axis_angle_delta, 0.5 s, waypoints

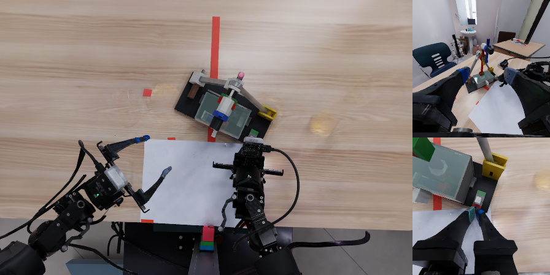R 287 -84 29, 66 -5 -75, -7 -100 0, 0. L 252 119 262, 62 -79 -5, -79 -62 -2, 69. Camera 222 20 1209, 7 0 -100, 4 -100 0

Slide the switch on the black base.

right position: 1.6 -0.7 0.1; rotation: -0.39 -0.91 -0.16 0.7
left gripper: 7.0
